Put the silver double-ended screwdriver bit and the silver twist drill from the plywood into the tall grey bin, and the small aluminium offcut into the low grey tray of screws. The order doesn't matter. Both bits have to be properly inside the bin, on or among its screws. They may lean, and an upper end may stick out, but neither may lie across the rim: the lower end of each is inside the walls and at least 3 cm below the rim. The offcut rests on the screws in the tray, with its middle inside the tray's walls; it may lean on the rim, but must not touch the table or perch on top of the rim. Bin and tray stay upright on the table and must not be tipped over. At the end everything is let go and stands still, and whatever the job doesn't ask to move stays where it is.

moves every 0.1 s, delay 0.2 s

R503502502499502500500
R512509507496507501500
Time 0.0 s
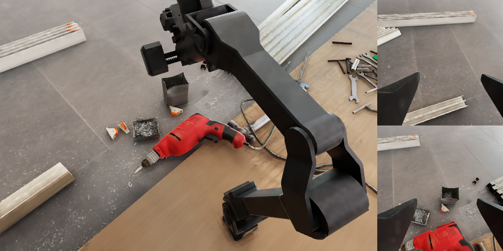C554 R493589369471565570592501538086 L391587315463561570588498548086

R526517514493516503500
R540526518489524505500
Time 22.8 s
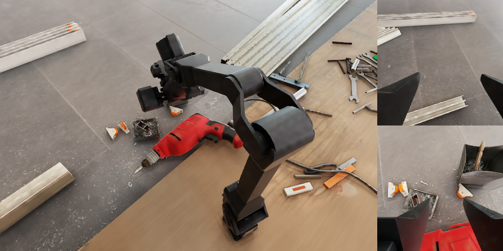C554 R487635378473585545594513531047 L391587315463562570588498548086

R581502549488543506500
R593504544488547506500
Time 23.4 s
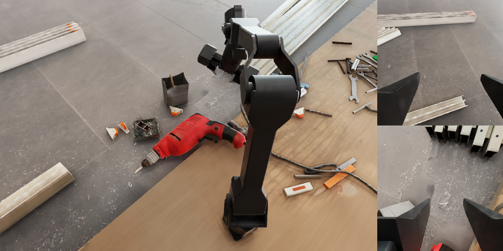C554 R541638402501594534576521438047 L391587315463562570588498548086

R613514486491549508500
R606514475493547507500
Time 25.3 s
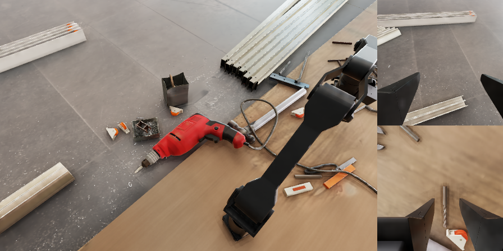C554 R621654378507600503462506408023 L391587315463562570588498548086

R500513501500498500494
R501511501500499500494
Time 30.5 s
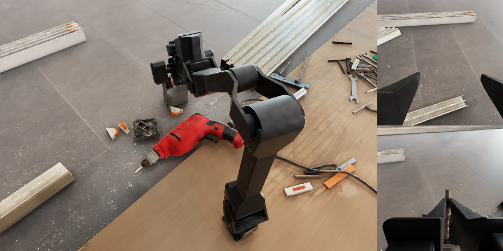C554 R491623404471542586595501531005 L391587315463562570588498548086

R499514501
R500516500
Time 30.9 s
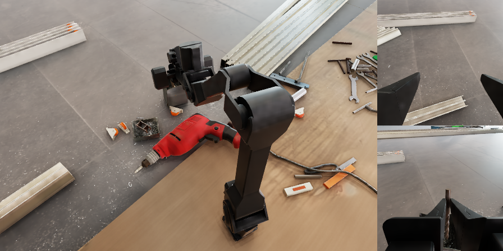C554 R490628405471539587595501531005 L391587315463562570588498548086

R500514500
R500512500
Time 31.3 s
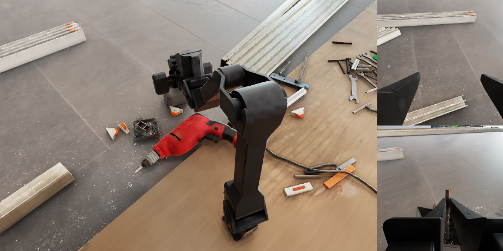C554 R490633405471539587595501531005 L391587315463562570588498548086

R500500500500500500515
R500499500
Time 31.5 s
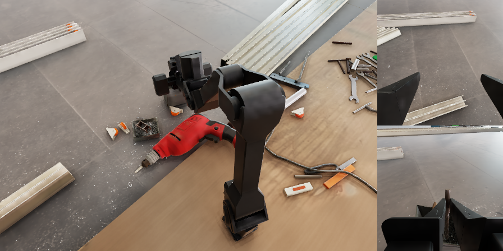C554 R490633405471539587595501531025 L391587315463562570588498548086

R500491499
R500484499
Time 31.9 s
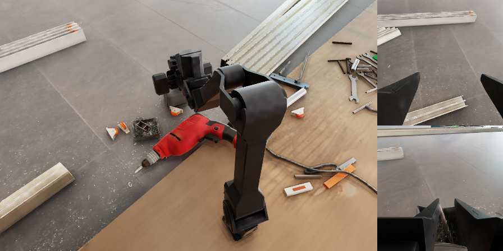C554 R490630405471539587595501531022 L391587315463562570588498548086

R505465487500500500521
R506465486499500500514
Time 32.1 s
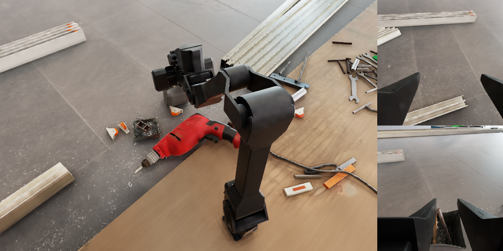C554 R491624403471539587595501531037 L391587315463562570588498548086

R505471488500500500515
R503477491500500500507
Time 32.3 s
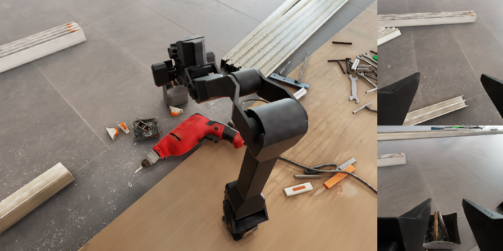C554 R492617400471539587595501531053 L391587315463562570588498548086

R502489495
R500496498
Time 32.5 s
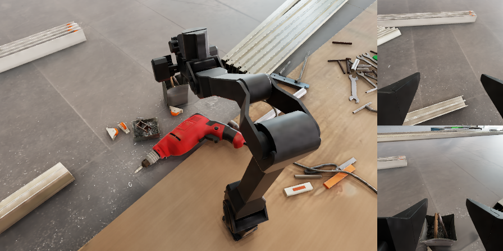C554 R493612399471539587595501531061 L391587315463562570588498548086

hold
hold
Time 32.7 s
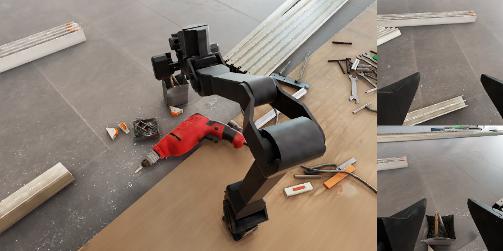C554 R493611398471539587595501531060 L391587315463562570588498548086

hold
hold
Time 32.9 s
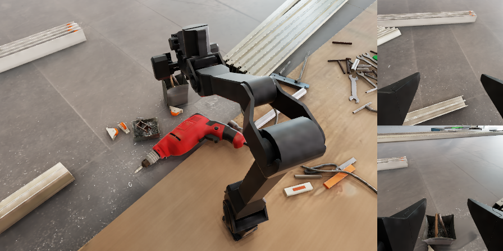C554 R493611398471539587595501531060 L391587315463562570588498548086

hold
hold
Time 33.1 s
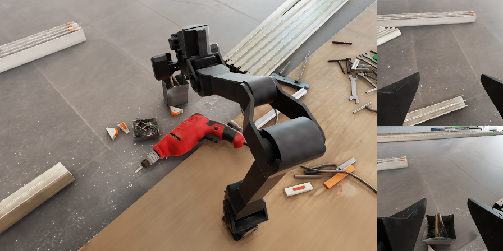C554 R493611398471539587595501531060 L391587315463562570588498548086

hold
hold
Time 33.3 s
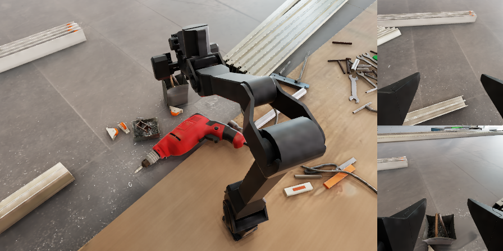C554 R493611398471539587595501531060 L391587315463562570588498548086

hold
hold
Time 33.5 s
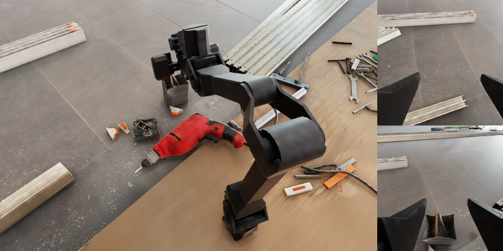C554 R493611398471539587595501531060 L391587315463562570588498548086

hold
hold
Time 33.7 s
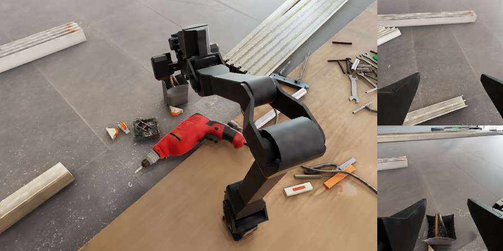C554 R493611398471539587595501531060 L391587315463562570588498548086

hold
hold
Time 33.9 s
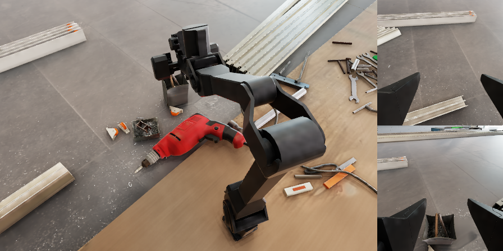C554 R493611398471539587595501531060 L391587315463562570588498548086

done
